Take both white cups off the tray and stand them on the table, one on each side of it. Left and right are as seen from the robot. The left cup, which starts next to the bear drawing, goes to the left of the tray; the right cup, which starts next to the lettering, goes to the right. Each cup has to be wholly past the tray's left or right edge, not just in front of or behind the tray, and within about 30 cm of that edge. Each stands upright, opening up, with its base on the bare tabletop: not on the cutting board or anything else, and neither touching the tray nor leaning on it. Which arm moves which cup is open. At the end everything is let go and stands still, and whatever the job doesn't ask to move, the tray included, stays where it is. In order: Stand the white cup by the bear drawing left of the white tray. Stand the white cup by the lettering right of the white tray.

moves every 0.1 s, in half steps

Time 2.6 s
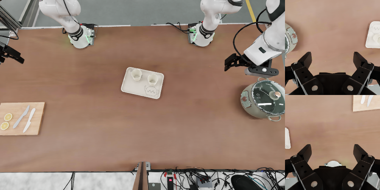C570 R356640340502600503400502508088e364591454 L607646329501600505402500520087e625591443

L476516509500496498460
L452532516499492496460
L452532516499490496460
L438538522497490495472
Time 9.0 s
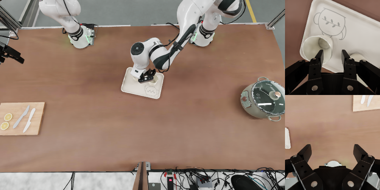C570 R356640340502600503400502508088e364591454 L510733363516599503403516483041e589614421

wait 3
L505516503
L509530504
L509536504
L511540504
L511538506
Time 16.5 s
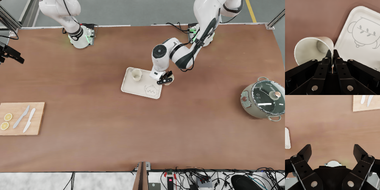C570 R356640340502600503400502508088e364591454 L540732361517598506403518483006e603603427

L598506508495500503494
L584514507493500503494
L567520510493500505494
L549528510493502503494
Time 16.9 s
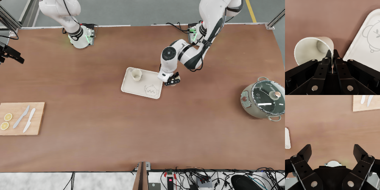C570 R356640340502600503400502508088e364591454 L550736360517598506403518483006e606601428

L535532509493502503494
L527530506493502503494
L520528502494502501494
L517526497494502501494
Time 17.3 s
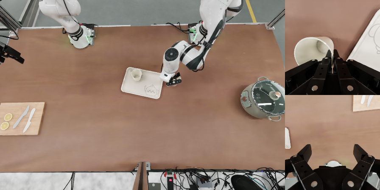C570 R356640340502600503400502508088e364591454 L553739362516599506403517483006e606601428

L515526495494502501494
L514524493494502501494
L514524493494502501494
L514524493492504498494
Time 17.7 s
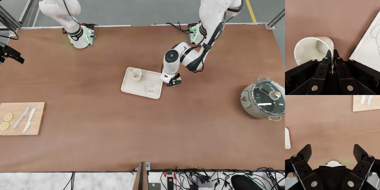C570 R356640340502600503400502508088e364591454 L553743362515599507403516482006e606602427

L514522493492504498494
L514516493492504498494
L512512492492502498494
L512508492492502498494
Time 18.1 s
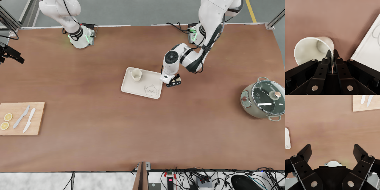C570 R356640340502600503400502508088e364591454 L553745362515599507403516483006e606603426

L512504492492502498494
L512504492490502500494
L512504492490502500494
L511504494492502498494
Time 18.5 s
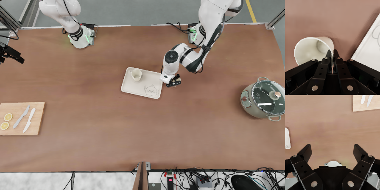C570 R356640340502600503400502508088e364591454 L553745362515599506403516483006e605603426

L511504494494502499494
L511504494
L511502494
R525514507500500498460 L511502494494500499536
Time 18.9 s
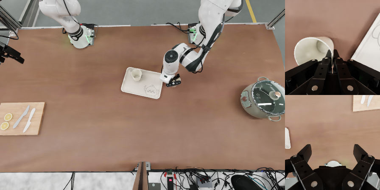C570 R357640340502600504400502508087e364591454 L553745362516599505403516484006e605603426

R550528515498500498460 L511502494494500499536
R554528515498500498460 L511500494494500499535
R571536523497502495473 L509498498496498499522
R577536531497504495488 L506496501498498500509
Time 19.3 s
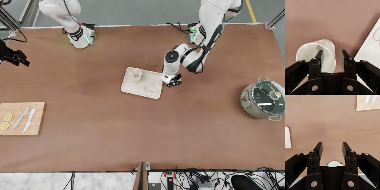C570 R362644340502600505400501506046e364591455 L554745361516599504403516484041e606603426

R586540536495504493500 L504492503
R571530533495504493500 L502492502
R573532534495504493500 L498476502
R575534534495506493500 L496458501
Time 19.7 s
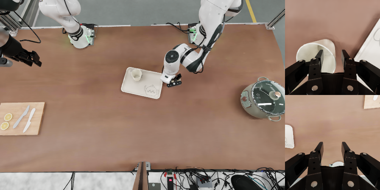C570 R373650343503600504400503507042e365591460 L554745361516599504403516483041e606603426

R584540536495506493500 L494442501
R571532531495504493500 L493442503
R573534534495504493500 L494430509
R575534534495504493500 L493422515
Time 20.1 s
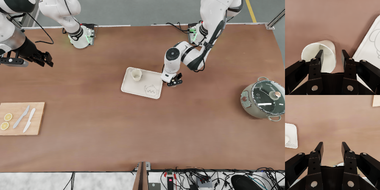C570 R382655346504600504400504507042e366590463 L554741359516599501403516483041e607601428

R582540536495506493500 L492414519
R569532533495504493500 L492426519
R571534533497504493500 L497426526
R573534534495504493500 L504426531506500501500
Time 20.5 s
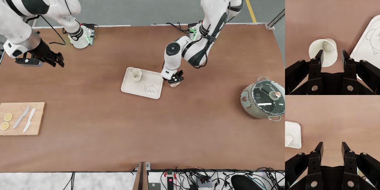C570 R394662349506600503400505507042e367590465 L554731359517599500403517482041e609598434

R583538534495506493500 L507422536507502504500
R569530531495506493500 L507434534507502504500
R571532533497506493500 L516434542507502504500
R571534533497504493500 L525436548508502502500
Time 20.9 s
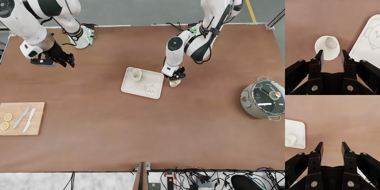C570 R404668352507600502401507507042e368590467 L555723361517599500403517482041e611595439

R579540535497504493500 L532434554508502502500
R565532530497504493500 L527442548505500503500
R567534530497506493500 L520456541505500503500
R570534529495506493500 L511470535505502503500
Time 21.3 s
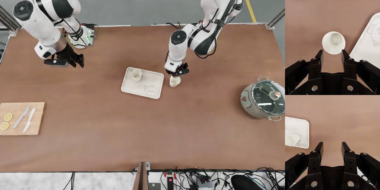C570 R413674355508600502401508507042e368590467 L558717364517599500403517482041e613592445

R579540531495506493500 L506482530507502504500
R566532528497504493500 L502488527507502504500
R568536528497504493500 L499488524507502504500
R570538525499506494500 L499486522507500504500
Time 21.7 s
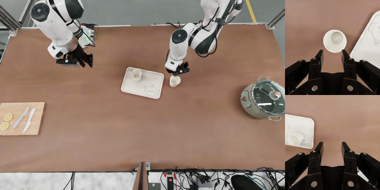C570 R422679359509600501401509507042e369590467 L559717365517599500403517482041e614592446

R579546525499506494500 L500486518505500503500
R567538520499506494500 L501488513
R571542521499504494500 L503492507
R573546521500504492500 L501496504
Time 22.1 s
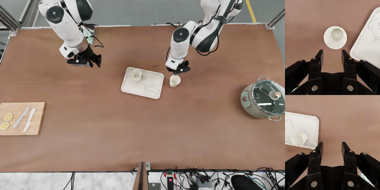C570 R433686362511599500401511508042e371591466 L559715367516599503403516483041e615591448

R581550523500504492500
R567542520501506494500
R569544521501506494500 L498504498
R572546519499506494500 L498504498
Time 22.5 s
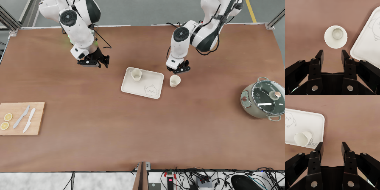C570 R442693365512599499401512508042e373591463 L559715368516599503403516483041e615591448

R579552521499504494500 L498502498
R565544520501504494500 L498502498
R567546520501504494500 L498502498
R568550518501506494500 L498502498
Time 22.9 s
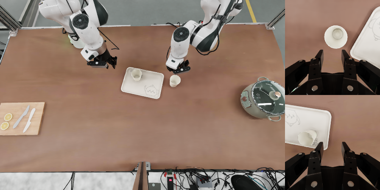C570 R451699368513599499401513508042e375591459 L559715368516599503403516483041e615591448

R576556520499506494500 L498502498
R564546517499504494500 L498502498
R562550517 L498502498
R562554515 L498502498
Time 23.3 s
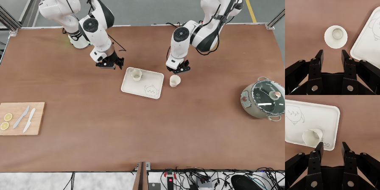C570 R462707371517599499402517509042e379592453 L559715368516599503403516483041e615591448

R566560516 L498502498
R555550511 L498502498
R555556510 L498502498
R556558506 L498502498
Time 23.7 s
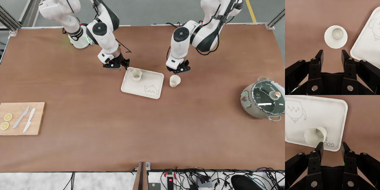C570 R469716375517599499402517510042e382594447 L559715368516599503403516483041e615591448

R558558504 L498502498
R556554504 L498502498
R547550500 L498502498
R538544496 L498502498
